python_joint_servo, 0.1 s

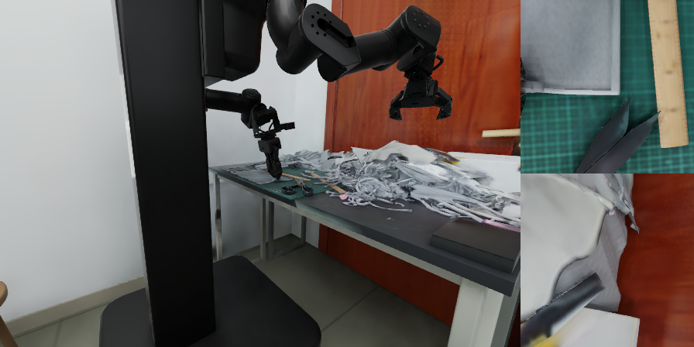R joints 6 -8 -18 -116 10 46 41, 492 -329 233, 79 23 -57, 27 -96 -1, 95. L joints 20 11 -33 -109 49 52 57, 174 33 22, 25 -2 -97, -7 -100 0, 8. Camera -368 -639 213, 56 81 -20, 82 -57 0
right.servo_j([0.113, -0.139, -0.309, -2.018, 0.180, 0.809, 0.711])
right.gripper.move(0.095)
left.servo_j([0.343, 0.186, -0.578, -1.895, 0.855, 0.909, 0.987])
left.gripper.move(0.008)

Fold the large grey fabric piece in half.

left.servo_j([0.383, 0.202, -0.529, -2.035, 0.932, 0.999, 1.072])
left.gripper.move(0.000)
